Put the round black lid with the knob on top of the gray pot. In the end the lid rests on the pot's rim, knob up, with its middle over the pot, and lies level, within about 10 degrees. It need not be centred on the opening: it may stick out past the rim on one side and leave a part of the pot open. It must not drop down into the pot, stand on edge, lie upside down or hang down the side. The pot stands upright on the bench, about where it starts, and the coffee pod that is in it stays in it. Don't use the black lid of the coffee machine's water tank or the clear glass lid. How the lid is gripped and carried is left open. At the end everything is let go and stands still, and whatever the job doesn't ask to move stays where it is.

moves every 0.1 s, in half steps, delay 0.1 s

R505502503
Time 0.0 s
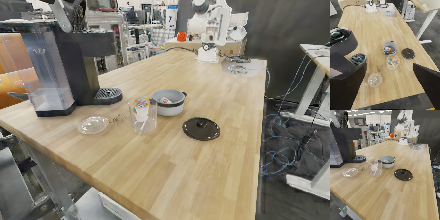C531 R450495339550562561577502436086

R520504511498502501500
R540512524499504502500
R559518533499506502500
R578528540497510503500
R594538546497510503500
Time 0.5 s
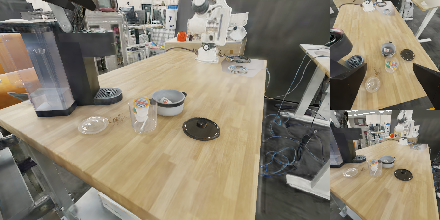C531 R460498345550564558575502434086

R609554548495512504500
R619568546495512504500
R624584542495514504500
R626598535497514503500
R624612527497514505500
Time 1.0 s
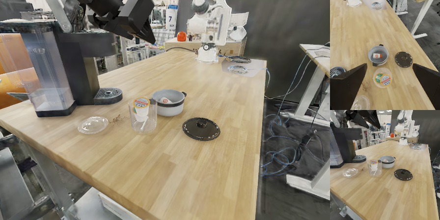C531 R488516356554568550567501426086

R619620516495514505500
R612624506495512505500
R599626497497512505500
R585620491497512503500
R569608487497510503500
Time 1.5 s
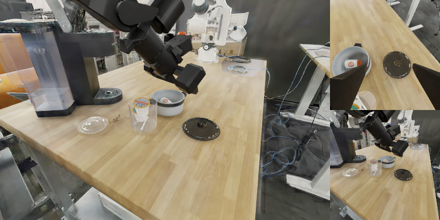C531 R515548358555573541558501419086

R553590487499508502500
R537568490
R521540494498504501500
R508514498
hold
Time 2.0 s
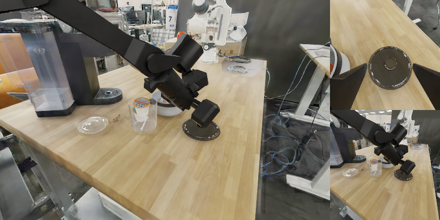C531 R525566355556575537554501416086

hold
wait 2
R512504505502500499485
R521510509502500499485
R519508507500500500495
R514516506499500502490
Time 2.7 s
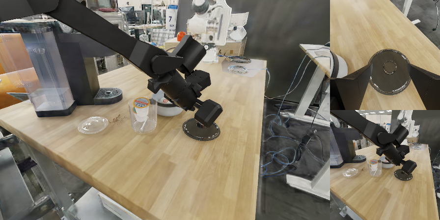C531 R528567356557574536554501416068

R515520508500500500484
R510518506
R503518503500500500496
R502520499500500500490
R500518500
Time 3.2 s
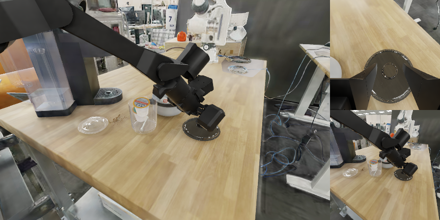C531 R530571357556574536553501415046

R498514501
R498506501500500500468
R498504501500500500468
R499502498500500500483
R500502500501500502489
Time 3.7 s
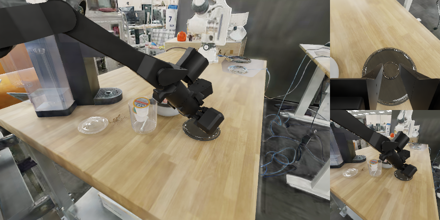C531 R530573357557574536554501416027

R498502501501500502489
R500500500500500500489
R500490500
R500478500
R500470500
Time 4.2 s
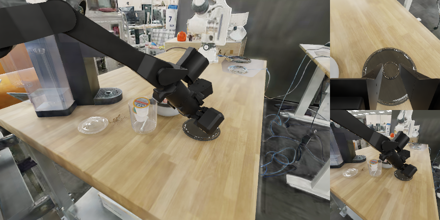C531 R530573357556575536554501416027

R501464502
R501464502
R501464502
R502474501
R502474499
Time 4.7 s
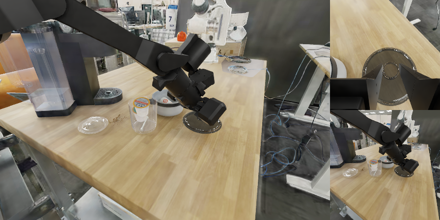C531 R530565357556575536554501416027

R502472499
R502464499
R502464501
R501466502
R501466502
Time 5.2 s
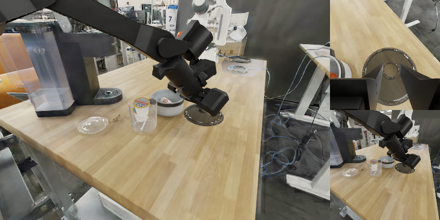C531 R530559357556575536554501416027

R502476499
R502486499
R500494500
R500496500
R502496499
hold
R501494502
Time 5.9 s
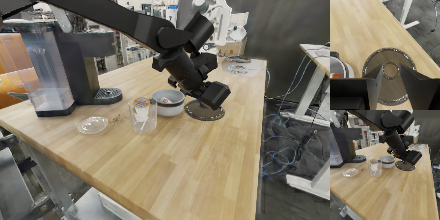C531 R530555357556575536554501416027

hold
hold
R472496535500490500490
R405486612500470500490
R346480668500452500490
R356482644500458500490
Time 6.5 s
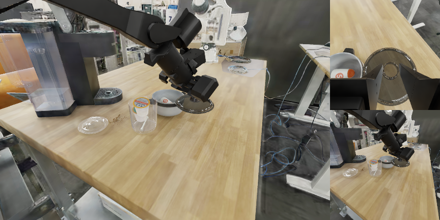C531 R518553370551575543564500423027

R431492563500480500490
R491498507
R506502492
hold
hold
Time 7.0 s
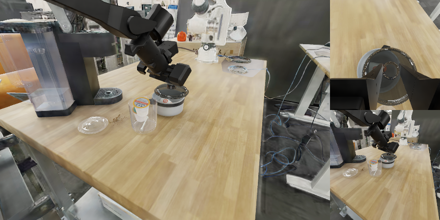C531 R505551383545574550574501433027

hold
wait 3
R498504509
R498506515
R495510520
R495508512
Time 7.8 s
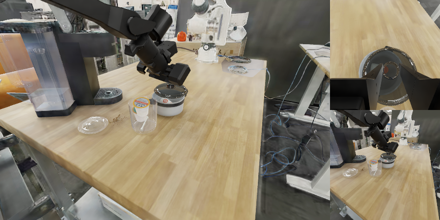C531 R505552385545574550574501433027

R496506509
R497506511
R499508511
R497508511
R498506507
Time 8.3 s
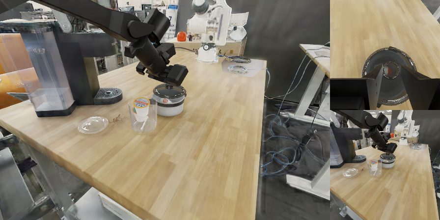C531 R504554388544574550574501433027

R497508505
R499508504
R499510504
R499510504
R499510504
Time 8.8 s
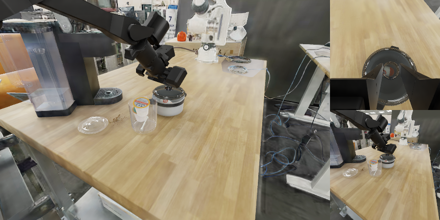C531 R503555389544574550574501433027

R499510504
R499508504
R499508502
R501508502
R498512501
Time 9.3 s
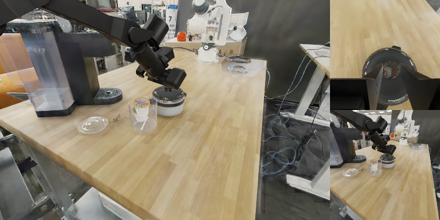C531 R503557390545574550574501433027

R499512498
R499512498
R502506499
hold
hold
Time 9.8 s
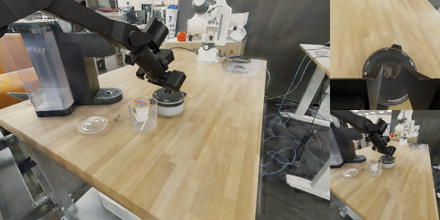C531 R503559390545574550574501433027

hold
hold
R498502501500500500524
R498502501500500500524
R499500498500500500517
hold
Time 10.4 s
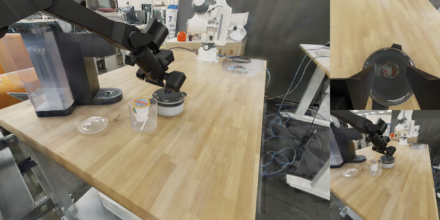C531 R503559390545574550574501433052

hold
hold
hold
hold
R497490497500500500536
R494478493500500500536
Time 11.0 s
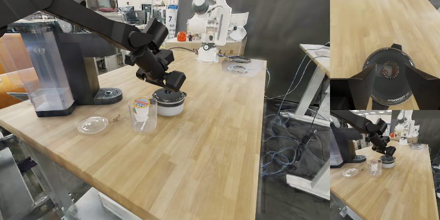C531 R503559390545574550574501433056

R492470492500500500523
R492474492
R493474491
R492474492
R492472492
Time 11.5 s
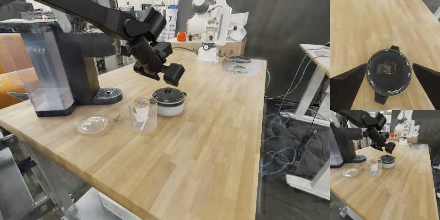C531 R501552388545574550574501433086

R492478492
R495488495
R498496499
hold
hold
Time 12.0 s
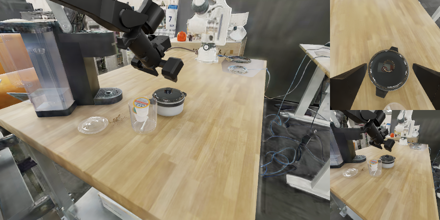C531 R500548387545574550574501433086

hold
hold
hold
hold
hold
